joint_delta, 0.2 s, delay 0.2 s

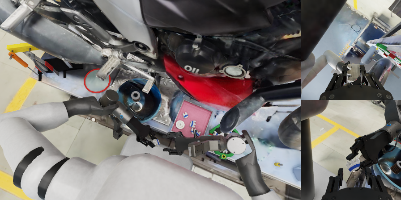R joints 7 43 -42 -105 9 -19 66, 184 5 142, -33 88 -35, 85 44 30, 47. L joints -10 56 53 -99 134 -14 63, 170 51 117, -31 -91 -26, 80 -10 -60, 26. Camera 106 39 904, 28 12 -95, 38 -92 0

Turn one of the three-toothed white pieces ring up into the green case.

R523474434515477519456496 L500500500500500500500474
